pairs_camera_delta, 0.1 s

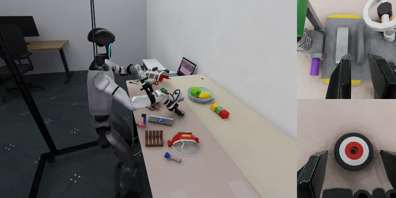R 194 79 944, 68 51 52, 24 51 -82, 61. L 26 -25 1047, 49 87 2, -70 40 -58, 20. Camera 587, 0 -85 -53

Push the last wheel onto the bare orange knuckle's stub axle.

R: position x=+4 y=+5 z=+4 rotation rx=-0.1 ry=+0.3 rz=+0.1 grip=+1 | L: grip=-1
